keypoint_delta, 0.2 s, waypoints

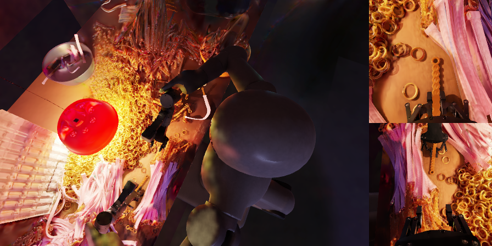R -133 844 189, -30 74 -61, -90 0 44, 40. L -242 999 3, 32 78 54, 85 1 -52, 14. Camera 1014, 0 94 34, 100 0 0

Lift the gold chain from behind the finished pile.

R500500500496500502504500498 L500500500493500505507500495
